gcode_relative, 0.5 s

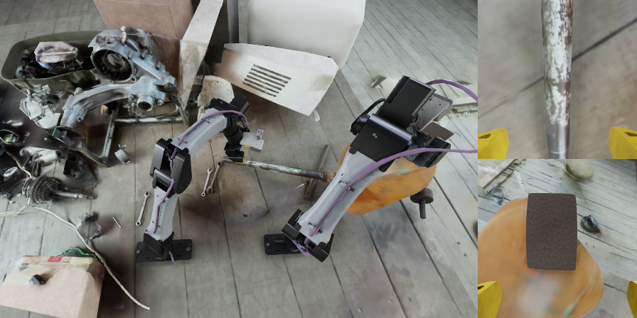R 142 -463 452, 19 -81 -55, -86 -41 30, 84. L 329 -79 118, -13 -34 -93, -94 33 1, 65. Camera -146 -48 932, 48 -1 -88, -5 -100 -2

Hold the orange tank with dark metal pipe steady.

M2
